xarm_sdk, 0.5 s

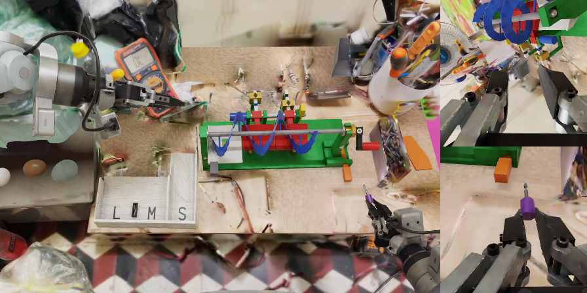R 368 -282 25, 83 19 -52, 20 -98 -3, 12. L 498 138 222, 14 -85 -50, 39 51 -77, 28. Camera 103 46 844, 44 1 -90, 1 -100 -1
right.set_servo_cartesian([367.8, -282.4, 25.5, -176.5, -58.4, 8.5])
right.set_gripper_position(114)
left.set_servo_cartesian([497.9, 137.6, 222.3, -123.3, 23.7, 174.5])
left.set_gripper_position(256)

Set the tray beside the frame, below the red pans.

right.set_servo_cartesian([379.2, -274.7, 77.5, -153.6, -46.2, -20.3])
right.set_gripper_position(0)
left.set_servo_cartesian([460.0, 155.7, 190.5, -125.1, 5.9, 187.0])
left.set_gripper_position(228)
